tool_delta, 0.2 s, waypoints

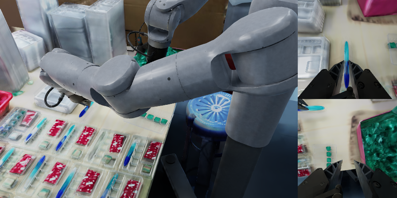R 27 652 882, -8 100 3, 42 1 91, 30. L -211 724 806, 15 91 40, 94 0 -35, 12. Camera 759, 1 65 76, 100 -2 0

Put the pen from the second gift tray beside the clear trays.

R500500500500500500501 L500498506501500500488
